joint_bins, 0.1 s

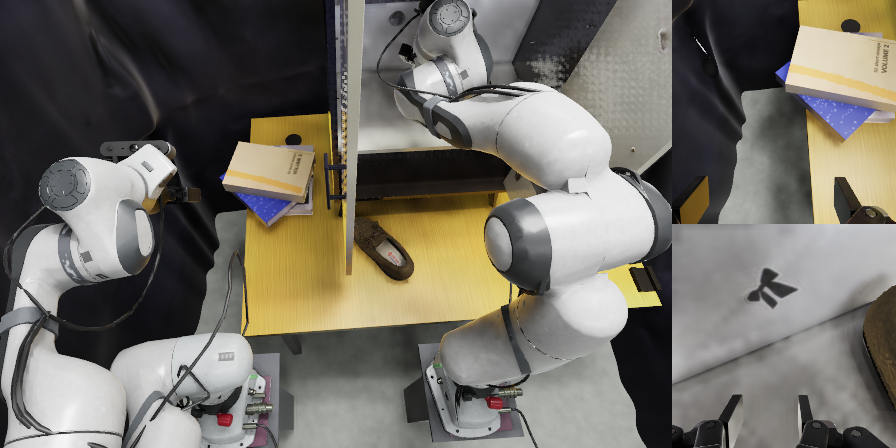R joints 8 0 -2 -113 -20 148 44, 696 -248 419, 59 -11 -80, -37 -92 -14, 42. L joints 4 -65 6 -162 2 127 8, 350 355 401, 49 0 -87, -3 -100 -2, 88. Camera -124 8 1118, 47 -1 -88, -6 -100 -2

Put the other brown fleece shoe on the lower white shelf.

129 125 129 125 125 121 144 120 128 128 128 128 128 128 128 253
